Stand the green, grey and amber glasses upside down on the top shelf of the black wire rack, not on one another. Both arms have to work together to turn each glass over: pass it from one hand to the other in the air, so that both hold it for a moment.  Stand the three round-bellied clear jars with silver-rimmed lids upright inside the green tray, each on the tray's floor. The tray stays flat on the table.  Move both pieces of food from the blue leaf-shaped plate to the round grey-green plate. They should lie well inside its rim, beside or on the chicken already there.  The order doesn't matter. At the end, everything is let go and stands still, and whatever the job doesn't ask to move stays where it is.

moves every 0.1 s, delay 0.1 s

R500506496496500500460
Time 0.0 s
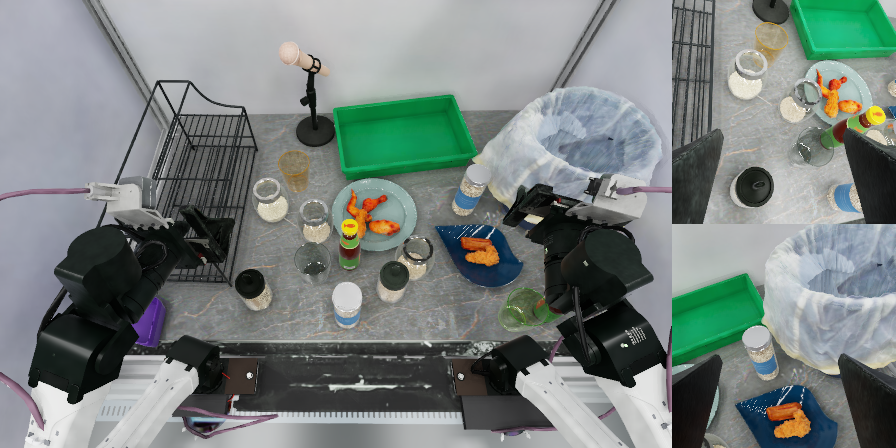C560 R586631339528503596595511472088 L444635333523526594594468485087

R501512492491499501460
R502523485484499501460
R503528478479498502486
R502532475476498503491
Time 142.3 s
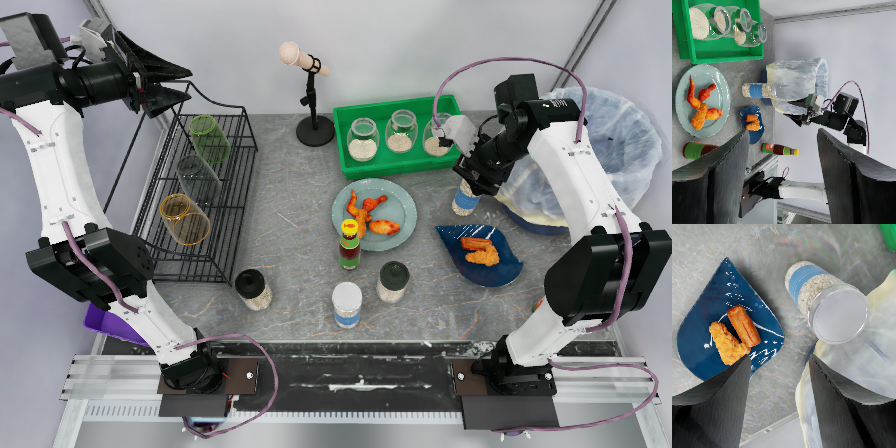C560 R573669370476593529549485586044 L433613390570530565539408501048

R513518455488485492500
R514521456487484491500
R515523459488484490500
R514523461488485491500
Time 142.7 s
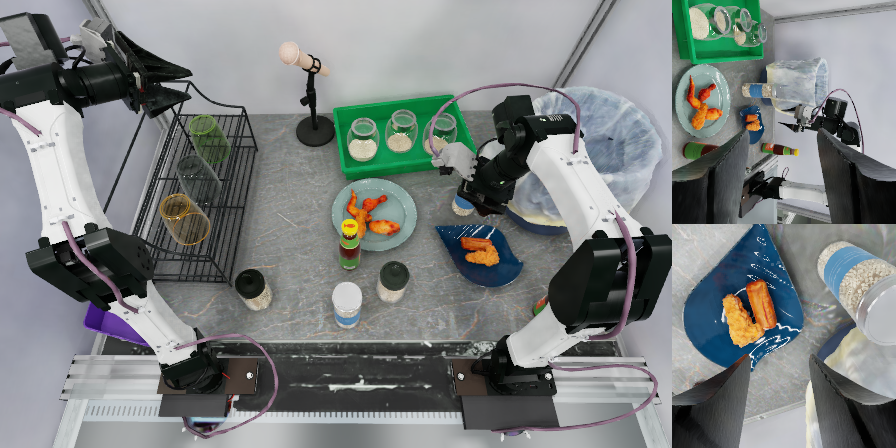C560 R576677361479596517535491593044 L433613390570530565539408501048

R513526465488484490500
R511526470489484491500
R510527473490485491500
R508517479492489493500
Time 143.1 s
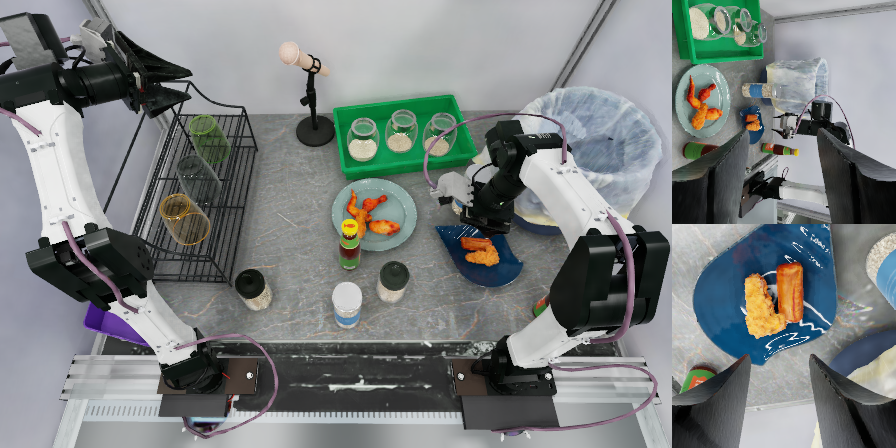C560 R579687352485599504521499598044 L433613390570530565539408501048

R505515485494492494500
R502514489495494496500
R501517487495495496500
R501516487494496497500
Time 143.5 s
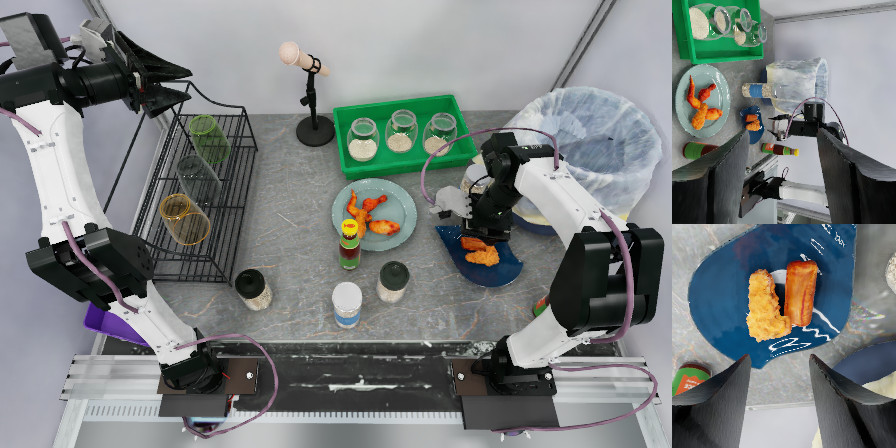C560 R580693351488599502514500599044 L433613390570530565539408501048

R501514488494496497500
R500512489494497497500
R500512487493497497500
R500512486493497497500
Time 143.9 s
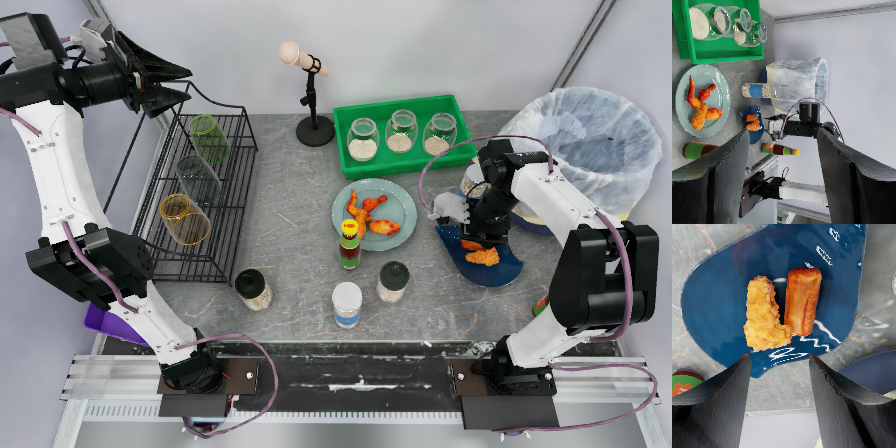C560 R580697351489599501512500599044 L433613390570530565539408501048

R500511486493497497500
R501509486493497497500
R500506486493498497500
R500504486493498497500
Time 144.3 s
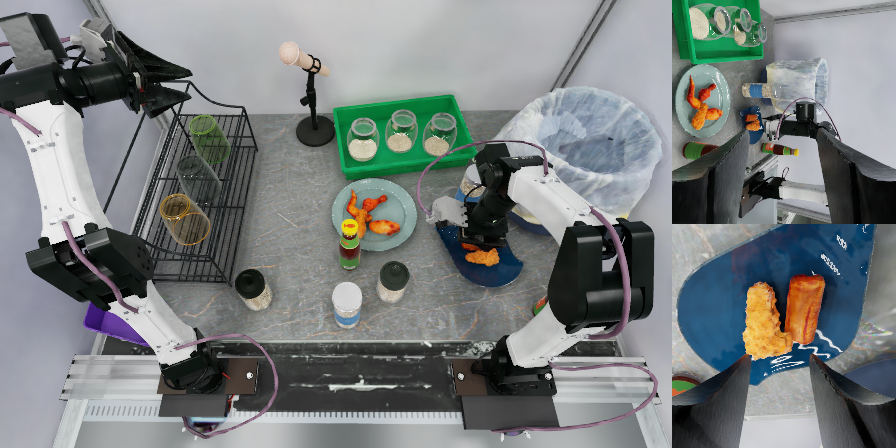C560 R580699351490599501511500599044 L433613390570530565539408501048

R500503485493498498500
R501502485493499498500
R501502484493499498500
R501502485493499498500
R501502484493499498500
R501502485493499498500
R501502484493499498500
R501501484493499498500
R501501484493499498500
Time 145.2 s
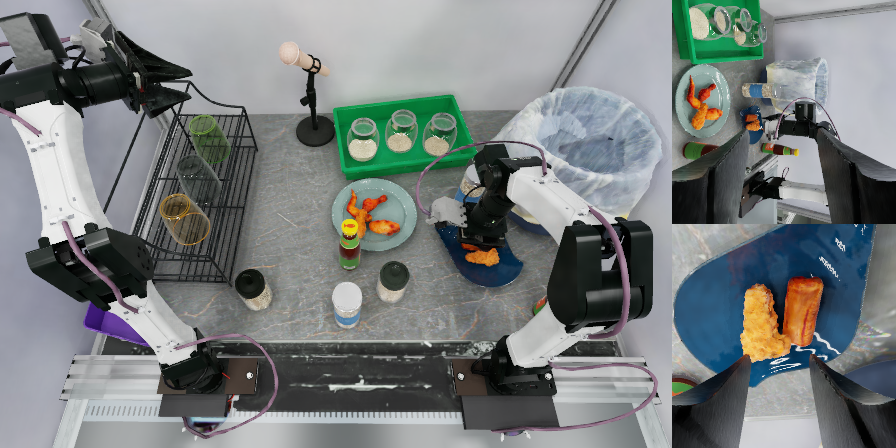C560 R580700351490599501510500599044 L433613390570530565539408501048

R501501485493499498500
R501501485493499498500
R501501485493499498500
R501501485493499498500
R501501485493499498500
R501501485493499498500
R500501486493499498500
R500501489495499499500
R500500493497500499500
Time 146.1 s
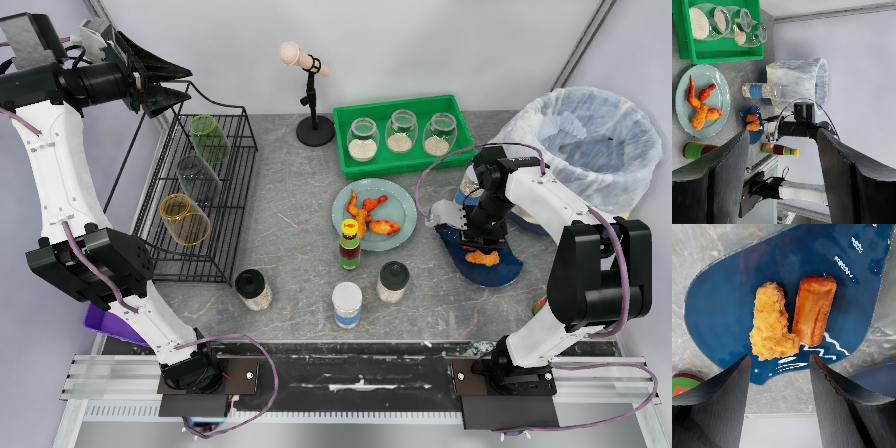C560 R580700349491600497509504599044 L433613390570530565539408501048

R501500496
R501500497
R500500497
R500500497
R500499497
R502511494497500500500
R503520491496500500500
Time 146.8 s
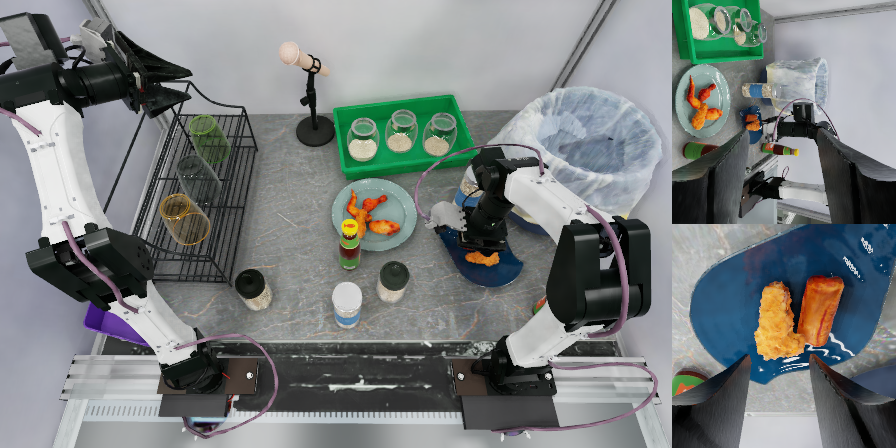C560 R581700348492600496509505599044 L433613390570530565539408501048

R503521492497500501500
R503521497
R502517504
R501517506503500501500
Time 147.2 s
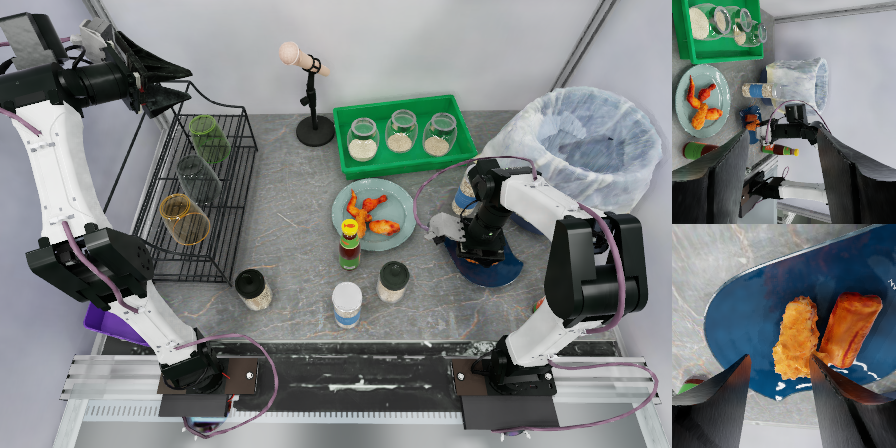C560 R581707343492599489508511599044 L433613390570530565539408501048

R501515506503500501500
R501513504
R501511502
R500508505
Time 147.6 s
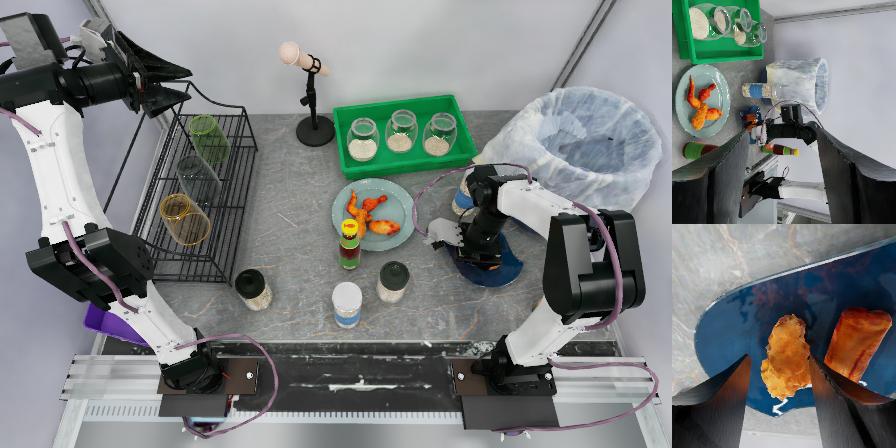C560 R581711343493599490507511599044 L433613390570530565539408501048

R500509505503501501500
R500510504
R501511504
R501507505
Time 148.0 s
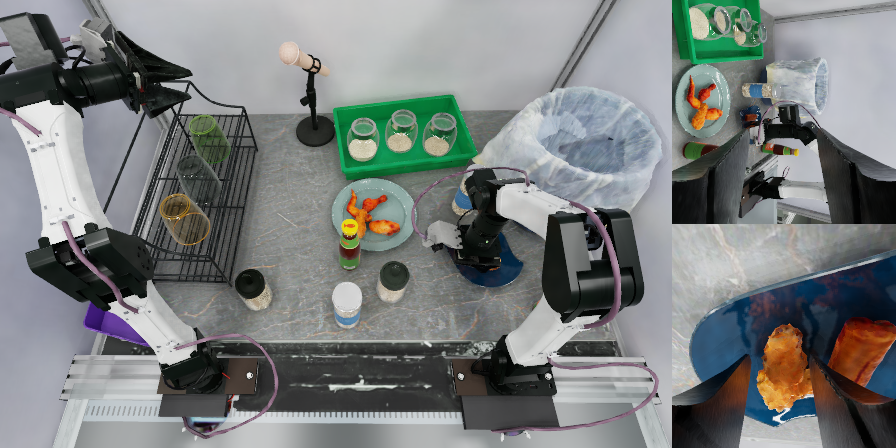C560 R581713343493599490507510599044 L433613390570530565539408501048

R501504506
R500502506
R500501505
R501501505
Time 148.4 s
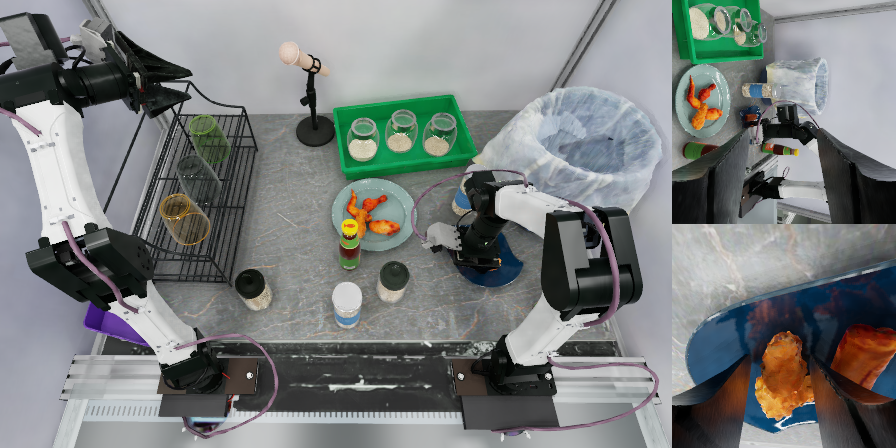C560 R581715343493599490507510599043 L433613390570530565539408501048

R501501505
R501501505
R500501505
R501501505
R501501505
R501501505
R500501505
R500501505
R500501505
R500501505
R500501505
R500501504502501501460
R500501504502501501460
R500500501500501501468
R500500500500501501468
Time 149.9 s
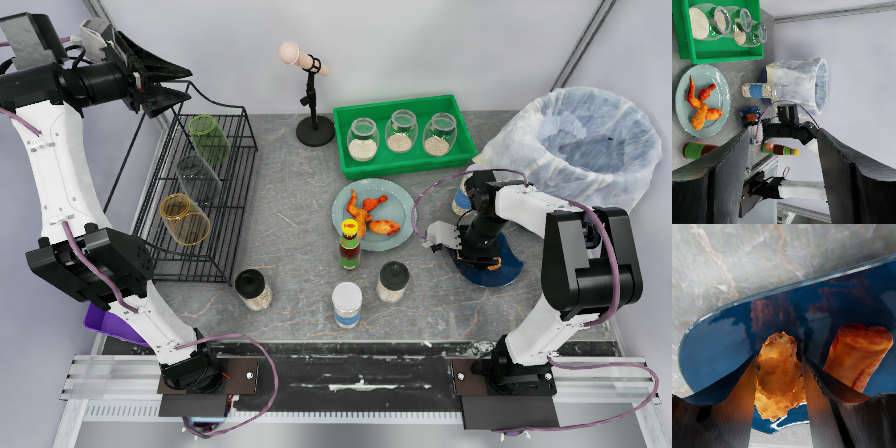C560 R581715344492599492507508599032 L433613390570530565539408501048

R500500500500501501468
R500490500
R500480500
R499462500
R498445501
R486446509
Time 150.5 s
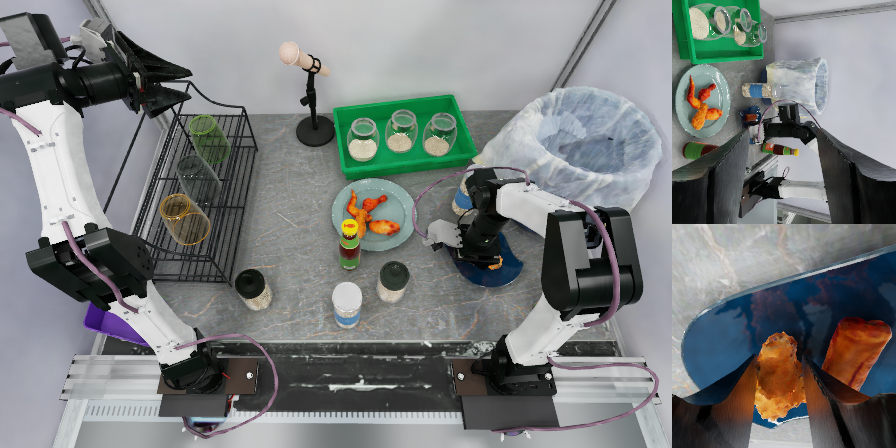C560 R581712345492599492508509599032 L433613390570530565539408501048

R475455513501500502490
R467470512499500502490
R461478511498500502490
R460483513497501502490
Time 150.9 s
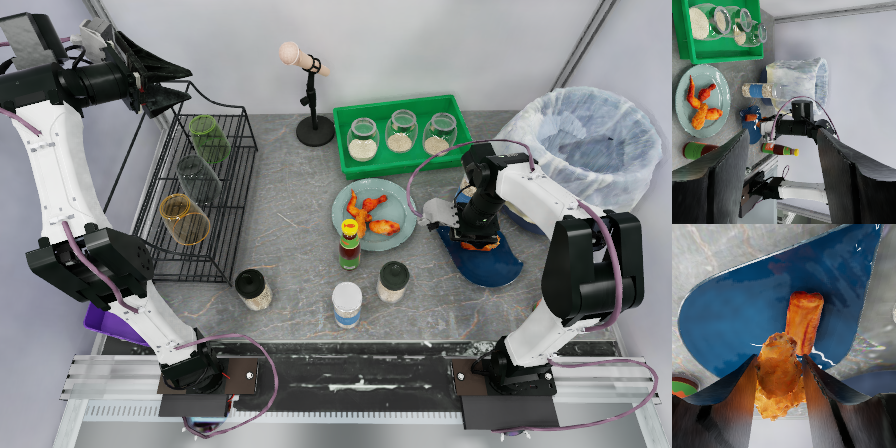C560 R575700352492600497505503600032 L433613390570530565539408501048

R461482515498502502490
R460481517499503503490
R460480517499503503490
R460481517499502503490
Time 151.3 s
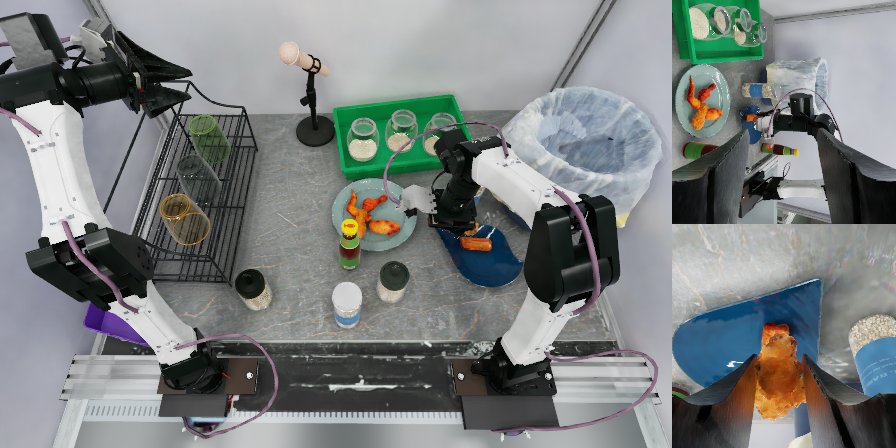C560 R564697360491600499504502600032 L433613390570530565539408501048

R460483517499502502490
R460484516499501502490
R460485515
R460490516498501502490
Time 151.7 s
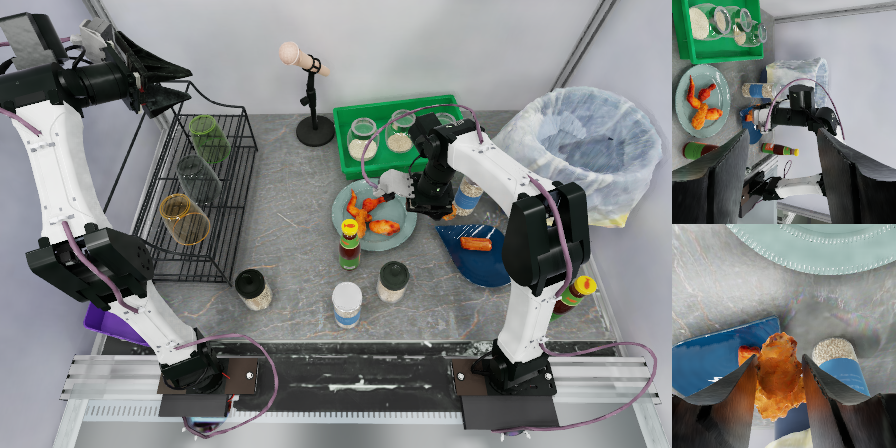C560 R552693369489599501503499600032 L433613390570530565539408501048

R460496516498501502490
R461500514
R462507512498501502490
R462511511
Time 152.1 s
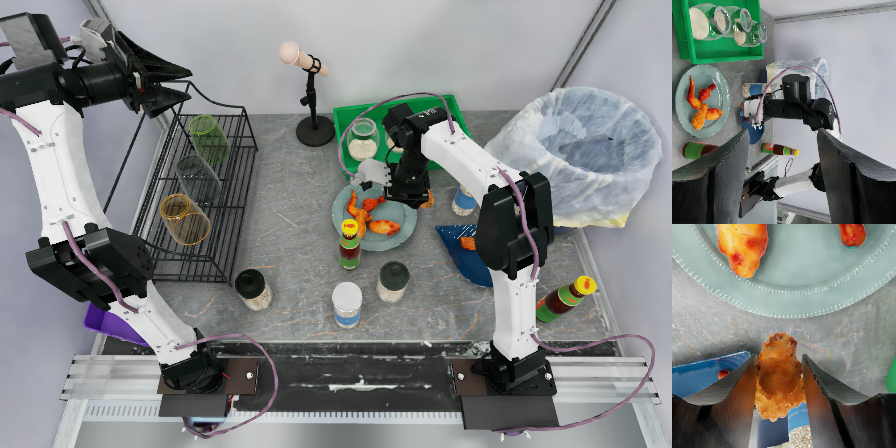C560 R541695377488599502501498600032 L433613390570530565539408501048

R464513510
R468517509499501502490
R473517507
R479516503
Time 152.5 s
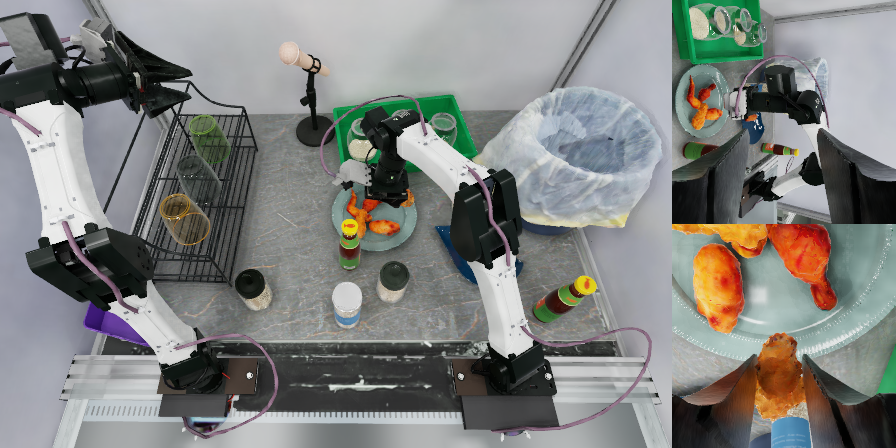C560 R531702382489599500501500600032 L433613390570530565539408501048

R482507505501502503490
R485505505503502503490
R487503504503501503490
R489504503502501503490
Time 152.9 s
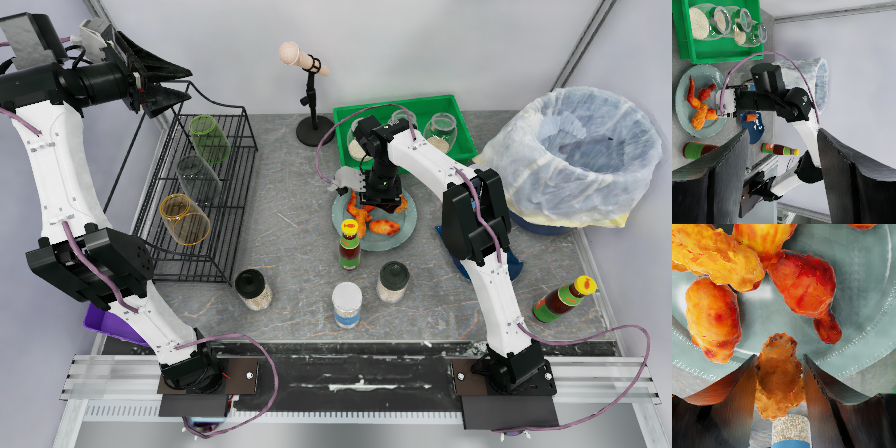C560 R529708382489599500501501600032 L433613390570530565539408501048

R492507499
R494509496
R494510495
R494510496
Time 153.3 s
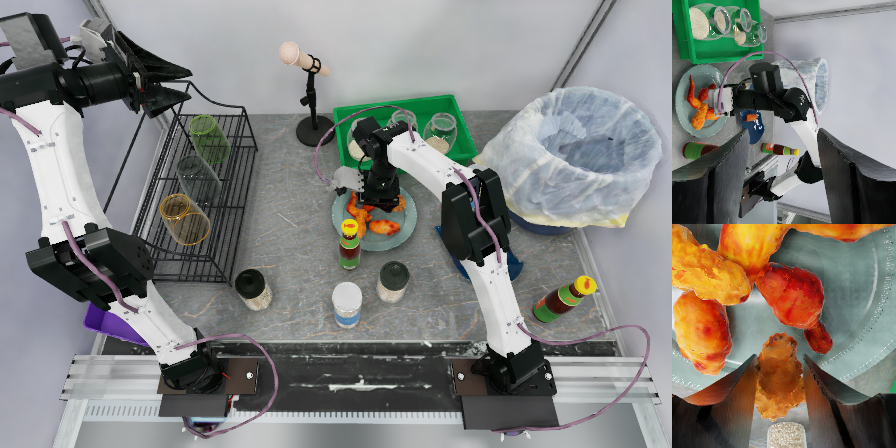C560 R528710383488599501501499600032 L433613390570530565539408501048

R493509497
R493506497
R494503496
R494501496
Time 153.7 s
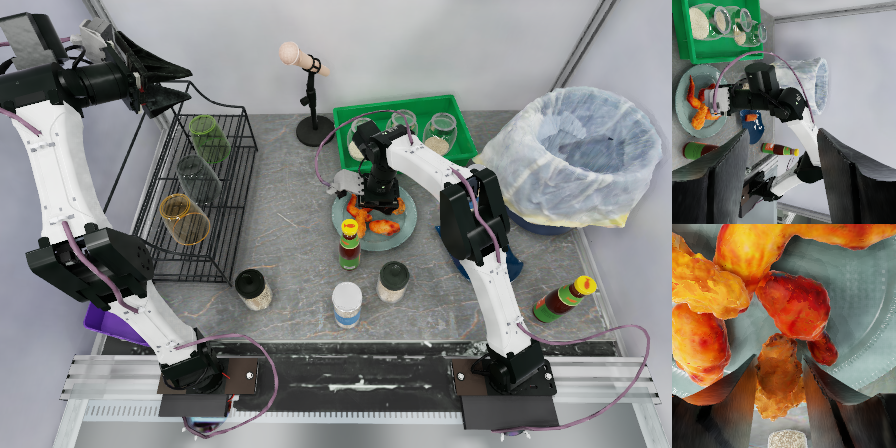C560 R528712383488599501501499600032 L433613390570530565539408501048

R494500496
R494499496
R494499495
R494499495
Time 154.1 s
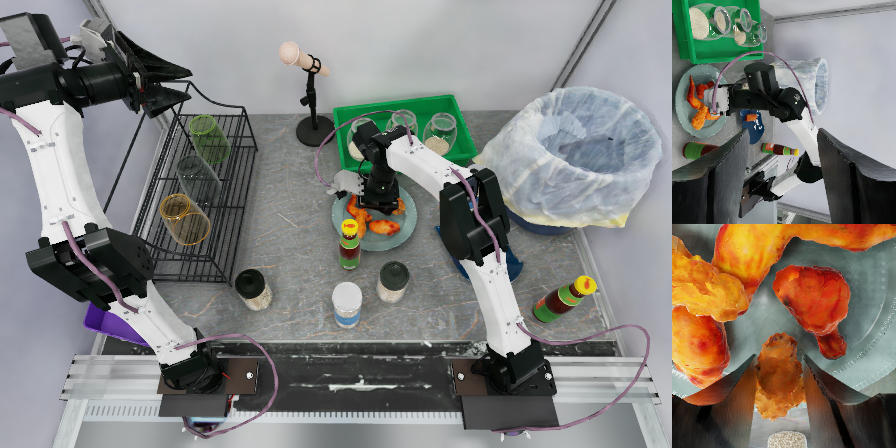C560 R528713384488599501501499600032 L433613390570530565539408501048

R494499495
R494499495
R494499495
R495499496
R496499497
R497499498
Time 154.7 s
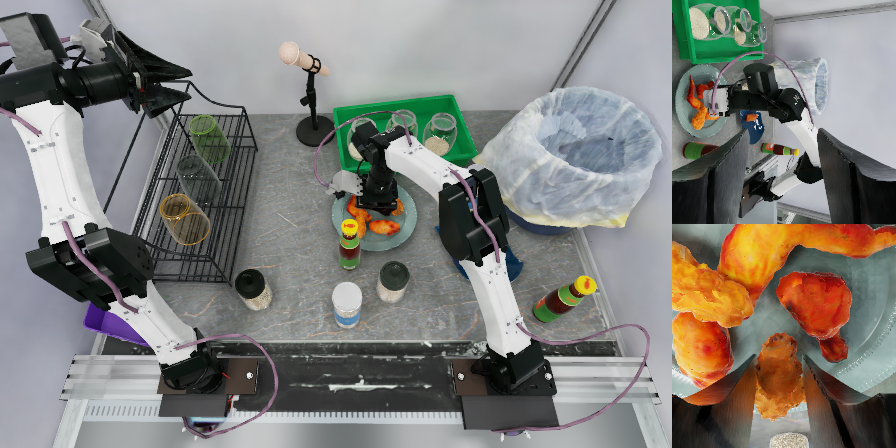C560 R527713383488599501502499600032 L433613390570530565539408501048

R498499499
R498499499
R498499499
R498499499
R498499499
R498499499
R498499499
hold
R499499500500500500514
R499499500501500500509
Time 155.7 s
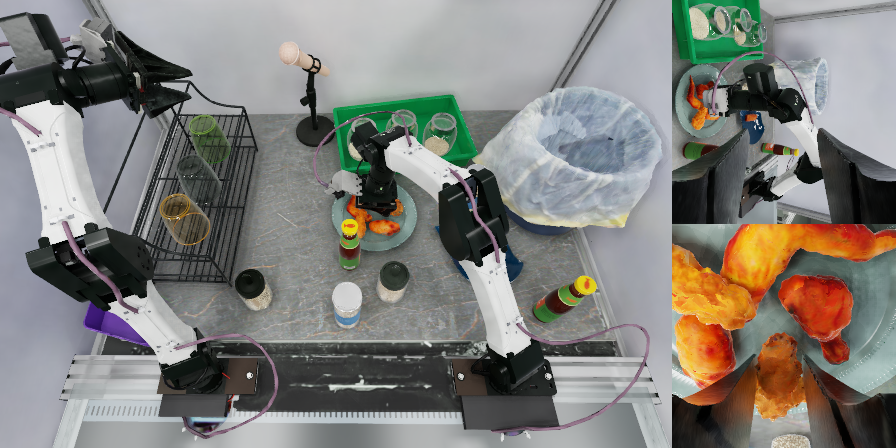C560 R527713383487599501502500600032 L433613390570530565539408501048

R499499500501500500508
hold
hold
hold
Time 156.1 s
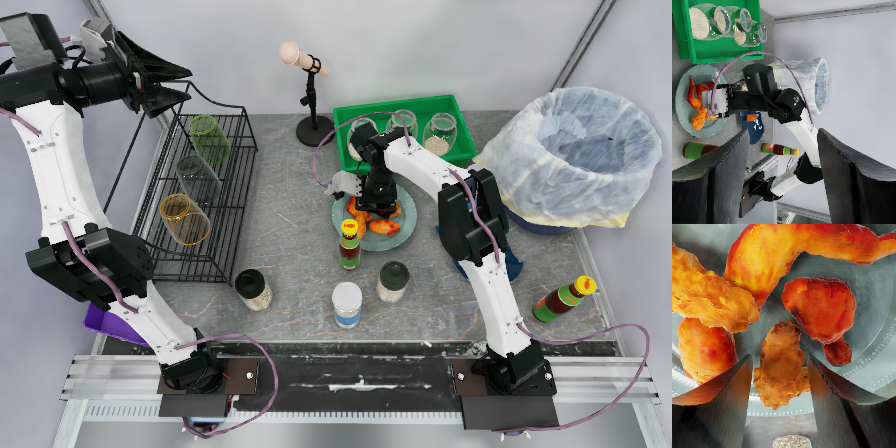C560 R527713382487599500502500600041 L433613390570530565539408501048

R501498500
R501489501
R500479501
R500463502
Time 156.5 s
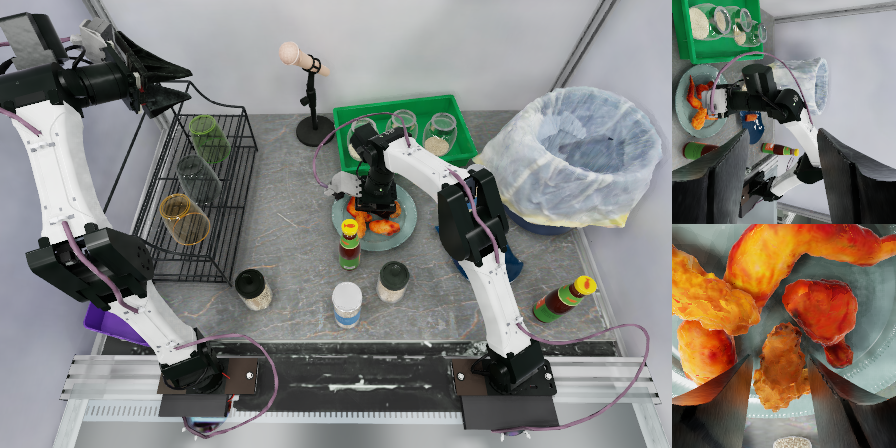C560 R527713382487599500502500600041 L433613390570530565539408501048

R500448502
R512448495
R525455485
R540469474499501498500
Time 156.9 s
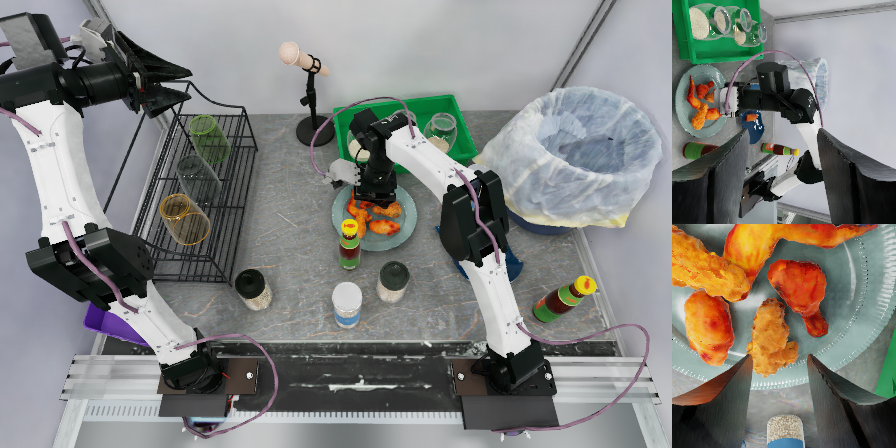C560 R526703384486599503502498600041 L433613390570530565539408501048

R546471473502501498500
R547474481505501499500
R544476489510501500500
R542480493512501500500
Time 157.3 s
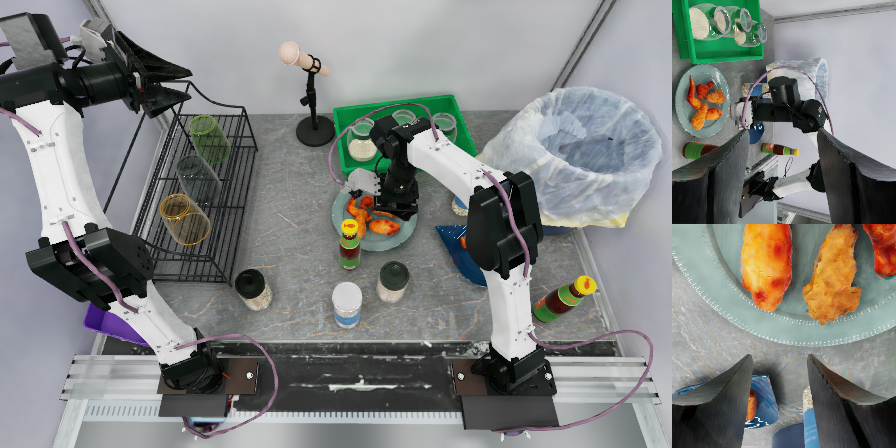C560 R538699372489599498505503600041 L433613390570530565539408501048

R541483492512501499500
R542484492512501498510
R542485493513501498510
R542487492513501497508
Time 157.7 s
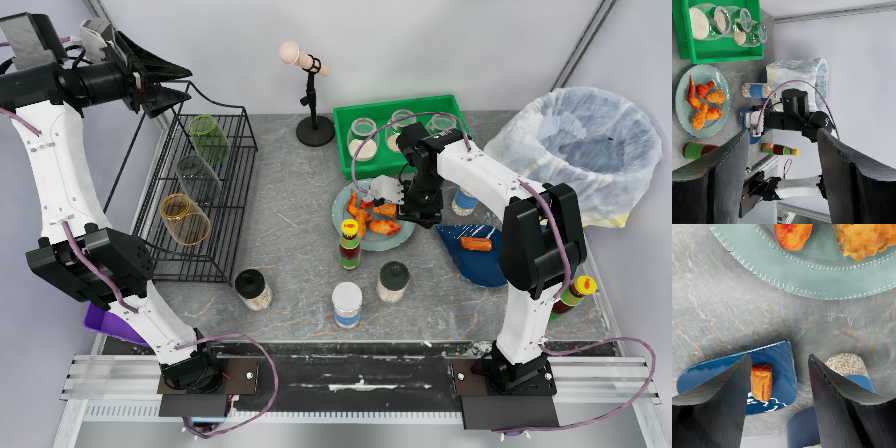C560 R550697365490599503508498600046 L433613390570530565539408501048

R543487491512501497500
R543487491511501497500
R543488492510501497500
R543490491509500497500
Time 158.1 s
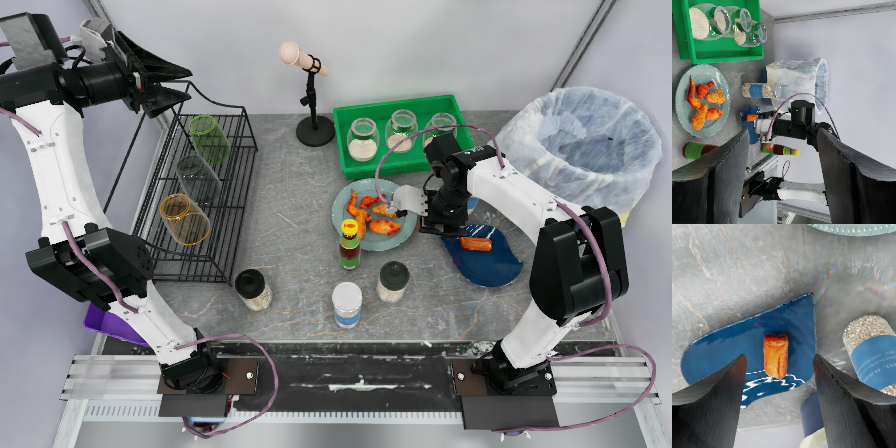C560 R562695358491599510511491599050 L433613390570530565539408501048

R541491491508500497500
R537492492507499497500
R531492494507498497500
R522493499506498497500
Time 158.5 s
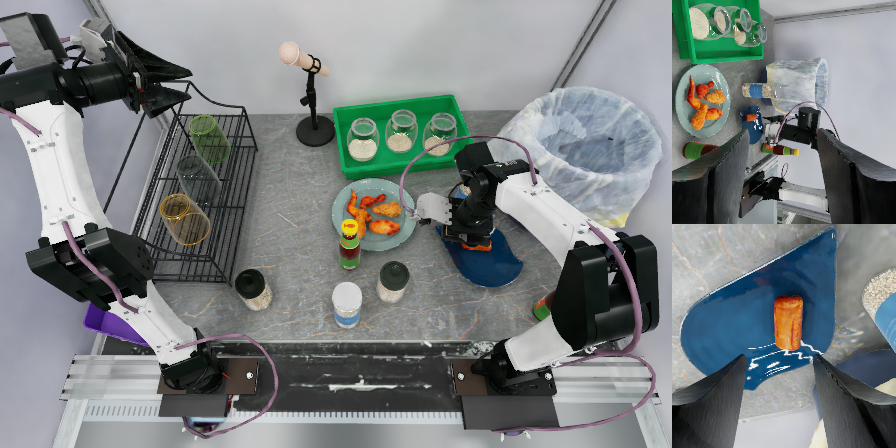C560 R573695353492599514514487598050 L433613390570530565539408501048

R516499502505497497500
R512503505504498497500
R512506504503498498500
R512505505503499498500
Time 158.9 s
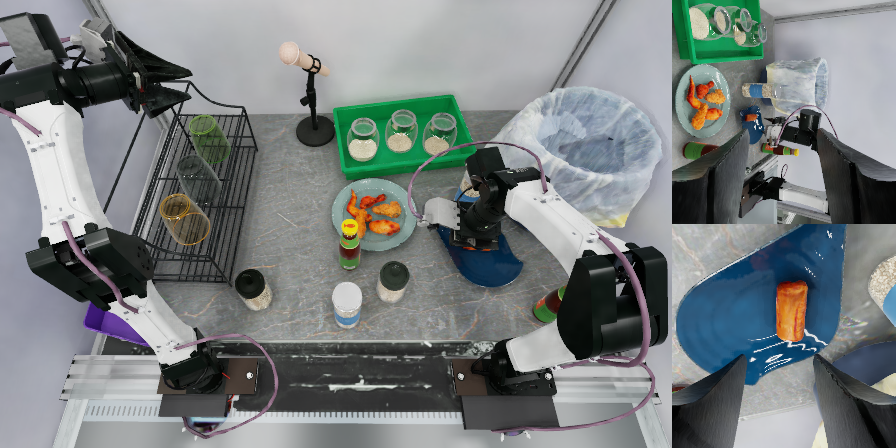C560 R576696351493599516513485598050 L433613390570530565539408501048

R511504506504499498500
R510505506503499498500
R509506505503499498500
R509505505503499498500
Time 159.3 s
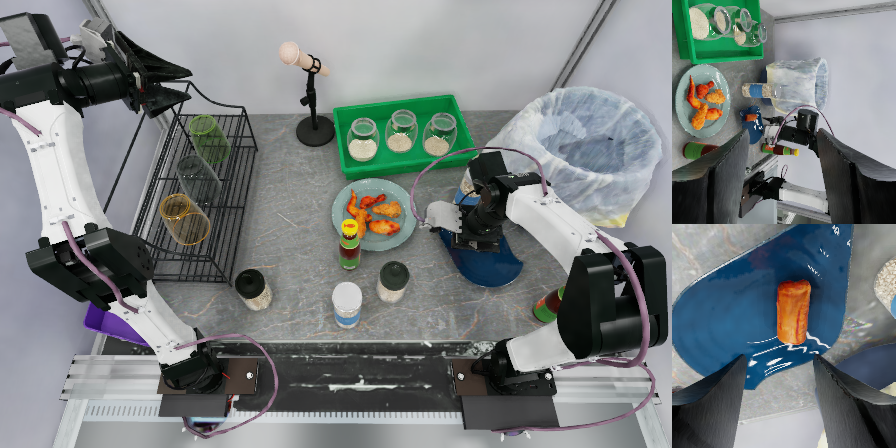C560 R578698351493598516512485598050 L433613390570530565539408501048

R508503504503499498500
R507500504502499498500
R507498505
R507497505
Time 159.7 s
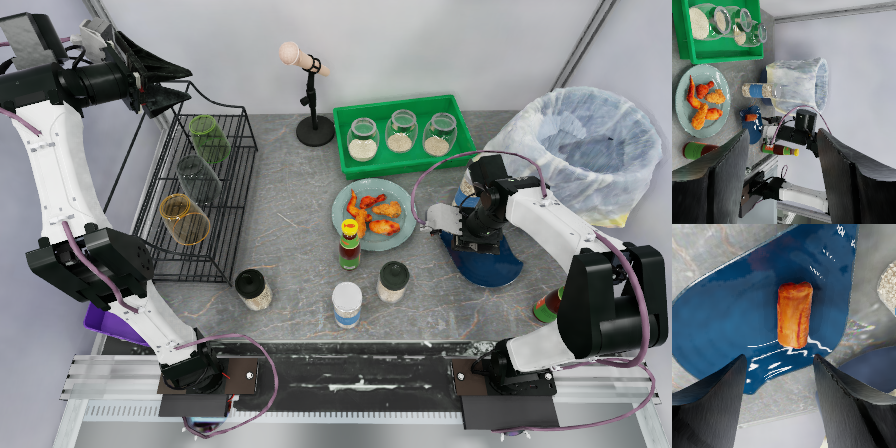C560 R578700351493598517512484598050 L433613390570530565539408501048

R507497505
R506497505
R506497505
R506497504
R505497504
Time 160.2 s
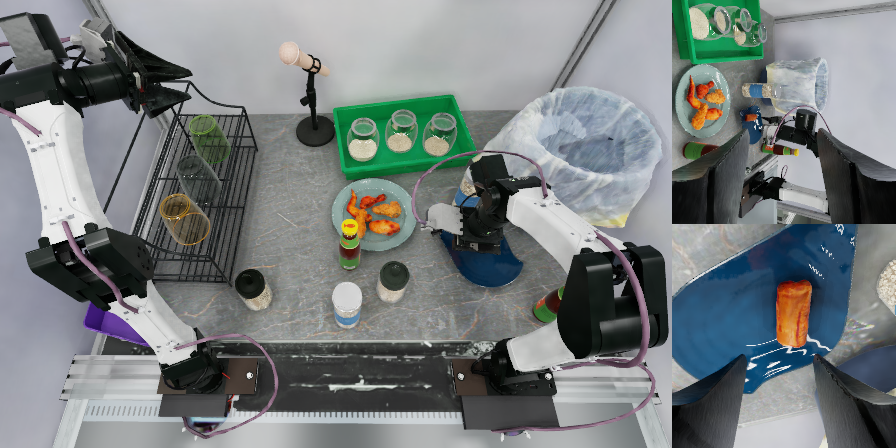C560 R579700351493598517512484598050 L433613390570530565539408501048

R505497504
R505497504
R505497504
R505497504
R505497504
R504497504
R504497504
R502497503
R502497503
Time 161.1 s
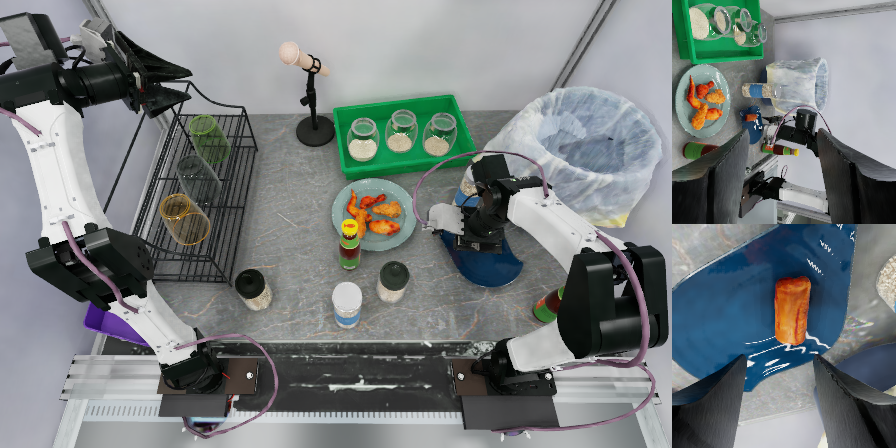C560 R580700351494598517512484598050 L433613390570530565539408501048

R502498503
R501498503
R501498503
R501498503
R501498502
R501498502
R501498502
R502509506503499499500
R502518510505498499500
R502520509505497499500
R502523507503498499500
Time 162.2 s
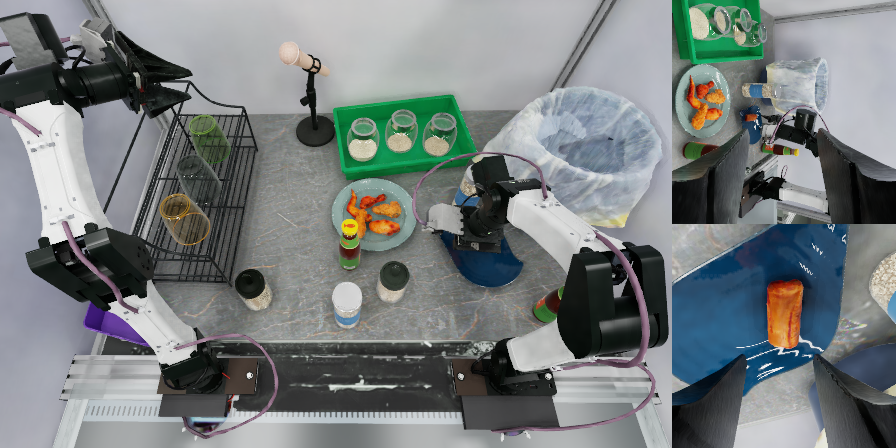C560 R580702353494598520510480598050 L433613390570530565539408501048

R502520508
R502519508
R502518506
R501513504
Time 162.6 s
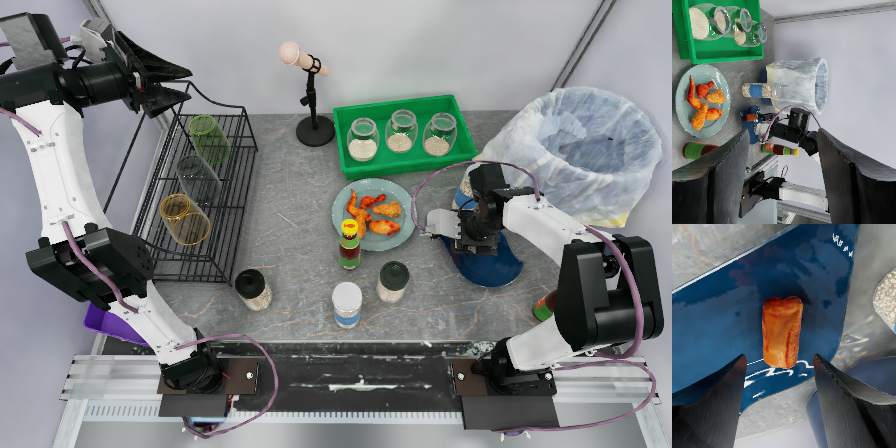C560 R580707355494597522509478597050 L433613390570530565539408501048

R501512503
R501512502
R501514500
R502515500
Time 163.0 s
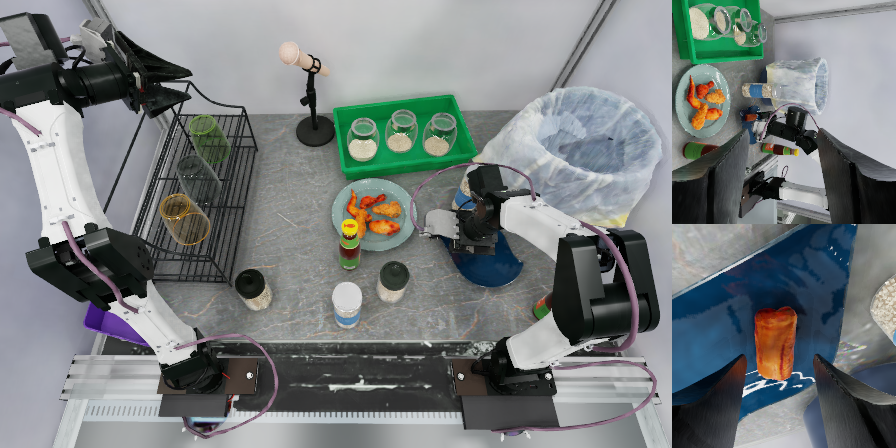C560 R580710356494597523509477597050 L433613390570530565539408501048

R502514500
R502510500
R501508499
R501506498
